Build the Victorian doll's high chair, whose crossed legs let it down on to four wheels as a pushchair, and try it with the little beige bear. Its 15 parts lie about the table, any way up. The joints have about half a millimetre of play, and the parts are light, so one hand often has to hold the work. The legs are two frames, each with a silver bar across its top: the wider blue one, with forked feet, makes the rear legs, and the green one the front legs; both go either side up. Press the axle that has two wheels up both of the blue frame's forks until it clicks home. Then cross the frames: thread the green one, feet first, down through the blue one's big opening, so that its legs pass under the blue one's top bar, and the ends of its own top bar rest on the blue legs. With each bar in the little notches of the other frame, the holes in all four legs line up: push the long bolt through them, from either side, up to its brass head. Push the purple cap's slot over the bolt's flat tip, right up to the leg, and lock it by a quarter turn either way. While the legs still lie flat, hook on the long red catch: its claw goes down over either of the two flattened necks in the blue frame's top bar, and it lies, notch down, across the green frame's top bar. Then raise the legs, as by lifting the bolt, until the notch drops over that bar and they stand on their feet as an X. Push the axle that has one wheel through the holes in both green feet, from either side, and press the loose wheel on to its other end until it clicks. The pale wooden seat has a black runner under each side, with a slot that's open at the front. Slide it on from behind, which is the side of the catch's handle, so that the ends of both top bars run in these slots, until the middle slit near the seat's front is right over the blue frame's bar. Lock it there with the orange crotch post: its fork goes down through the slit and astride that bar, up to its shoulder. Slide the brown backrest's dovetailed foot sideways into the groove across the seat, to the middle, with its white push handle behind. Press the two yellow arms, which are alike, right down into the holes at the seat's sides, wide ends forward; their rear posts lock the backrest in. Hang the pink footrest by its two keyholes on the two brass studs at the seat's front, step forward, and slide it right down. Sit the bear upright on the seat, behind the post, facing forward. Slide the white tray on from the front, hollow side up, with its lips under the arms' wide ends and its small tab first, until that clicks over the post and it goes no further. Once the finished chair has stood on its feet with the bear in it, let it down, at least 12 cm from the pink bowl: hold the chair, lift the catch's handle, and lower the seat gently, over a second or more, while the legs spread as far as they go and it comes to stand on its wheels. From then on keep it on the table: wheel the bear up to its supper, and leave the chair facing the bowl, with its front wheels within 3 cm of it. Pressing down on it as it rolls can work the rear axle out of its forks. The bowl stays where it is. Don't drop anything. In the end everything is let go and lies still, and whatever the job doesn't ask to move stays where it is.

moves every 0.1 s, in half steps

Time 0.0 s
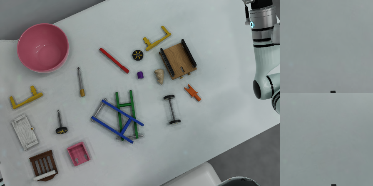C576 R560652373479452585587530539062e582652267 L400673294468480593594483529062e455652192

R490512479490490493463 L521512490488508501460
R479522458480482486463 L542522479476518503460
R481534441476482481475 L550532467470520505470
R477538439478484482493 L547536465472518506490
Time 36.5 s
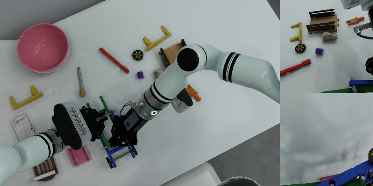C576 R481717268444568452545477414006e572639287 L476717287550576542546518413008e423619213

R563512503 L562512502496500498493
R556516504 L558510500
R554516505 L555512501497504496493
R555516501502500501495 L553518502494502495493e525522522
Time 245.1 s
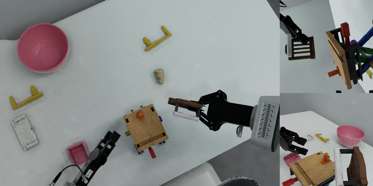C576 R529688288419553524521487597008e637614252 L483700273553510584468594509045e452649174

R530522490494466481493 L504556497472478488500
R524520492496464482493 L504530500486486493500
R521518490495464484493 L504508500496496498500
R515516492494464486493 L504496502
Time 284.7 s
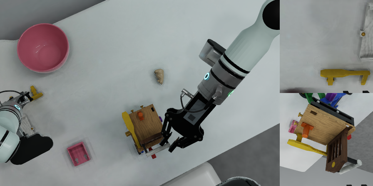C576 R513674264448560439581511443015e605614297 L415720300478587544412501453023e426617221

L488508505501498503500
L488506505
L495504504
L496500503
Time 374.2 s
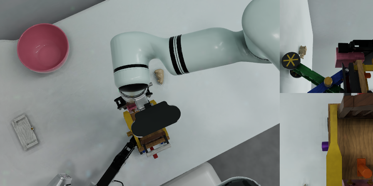C576 R495707295500600504409501459046e544604297 L497702271558500581500400499034e459653188

R498500504
R498500504
hold
hold
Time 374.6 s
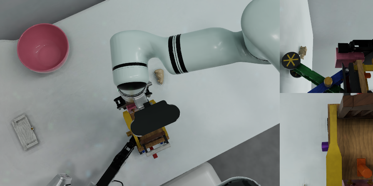C576 R495707295500600503408501460046e544604297 L497702271558500582500400499034e459653188

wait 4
R501500503497500501490
R502500501495500502490
R505500498495502502490
R506500496
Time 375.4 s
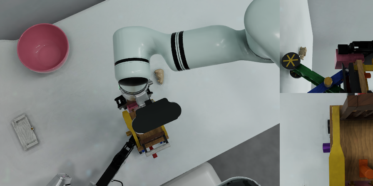C576 R496707294500600501409500460046e545604297 L497702272557500582500400499034e459653188

R504500493
R505500496 L505500496
R504500493 L505500496
R503500490
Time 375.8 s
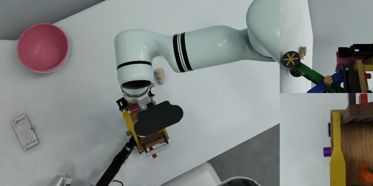C576 R497707293500600501408500460046e546604298 L497702271558500582500400499034e459653188

R501500494
R501500494
R498500495
R498500495
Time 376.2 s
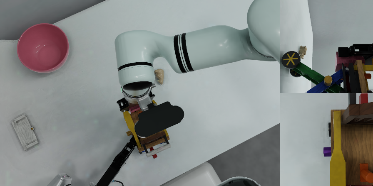C576 R497707293499600501408500460046e546604298 L497702271558500581500400499034e459653188

R498500495
R498500495
R498500495
R498500495
R498500495
R500500496
R500500496
R498500495
R498500495
R498500495
R502500492
R505500489
R505500489
R503500490 L496500503
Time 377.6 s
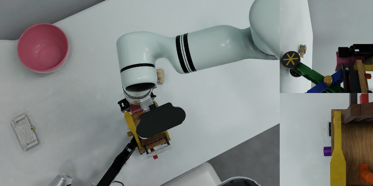C576 R497707293499600501408500460046e546604298 L498702271559499581500400499034e459653188

R500500491 L495500504
R500500491 L495500504
R500500491 L495500504
R500500491 L495500504
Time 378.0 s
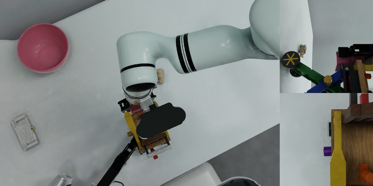C576 R497707293499600501408500460046e547604298 L498702271559500581500400499034e459653188

R500500491 L495500504
R500500491 L495500504
R500500491 L495500504
R500500491 L495500504
R500500491 L495500504
R500500491 L495500504
R500500491 L495500504
R500500496 L495500504
R500500500 L495500504
L495500504
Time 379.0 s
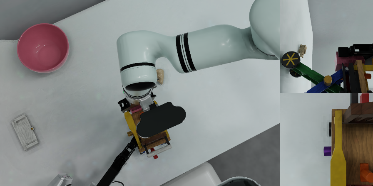C576 R497707293499600501409500459046e547604298 L498702271559500581500400499034e459653188

L495500504
L495500504
L496500503
L496500503
L495500502
L495500502
L496500503
L496500503
L496500503
L496500503
L495500502
L495500502
R499500497504502502490 L496500503
R498502499506504505490 L496500503
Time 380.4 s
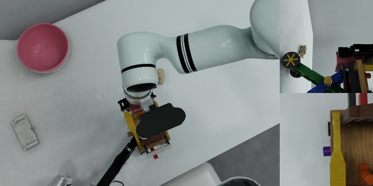C576 R497707293499600502408500461046e547603298 L498702271558500581500400500034e459653188

R498502499507500508490 L496500503
R498502499506502510490 L496500503
R498504499506502510490 L496500503
R498504499505502507490 L496500503
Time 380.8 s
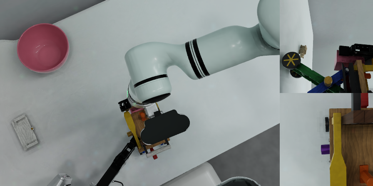C576 R497707293492599508407496463046e550603300 L497702271558500581500400500034e459653188

R498504499505504507490
R498504499507504508490e516516504
R498504499507502508490e518520505
R496506498504502509490
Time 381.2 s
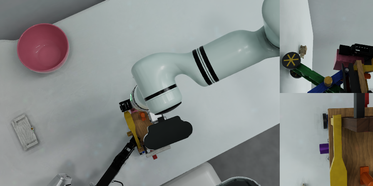C576 R496707294488598513407493465046e552604301 L497702271558500581500400500034e459653188

R496506498504502509490
R496508498506504510490
R495510497506504510490
R500500500500500500490
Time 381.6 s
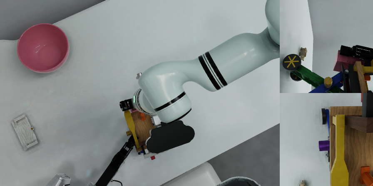C576 R496707295484597518406490467046e553605301 L496702272557500582500400500034e459653188

R500500500500500500490 L505500498
R506494496 L505500498
R504494497
R499496497
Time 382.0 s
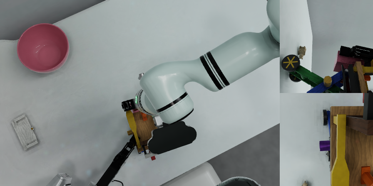C576 R497706294484597518406491468046e554604301 L497702271558499581500400499034e459653188

R496498498
R496500498
R498498495
R499498493
R500498491
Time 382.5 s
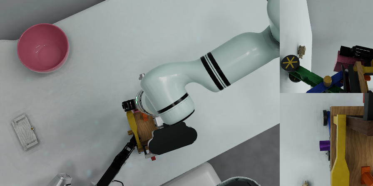C576 R498706294484597519406491468046e554604302 L497702271558499581500400499034e459653188

R501498489 L497504501
R500500491e506512501 L497504501
R498500490e506512501 L495504502
R498502490 L495506502
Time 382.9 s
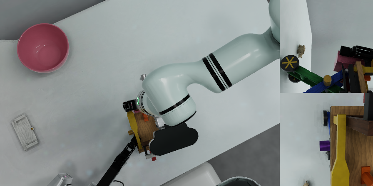C576 R498706294484597519406491468046e555605302 L498702271559499581500400499034e459653188

R497500492 L495506502
R497500492 L495504502
R497500492 L494504504
R497500492 L494504504
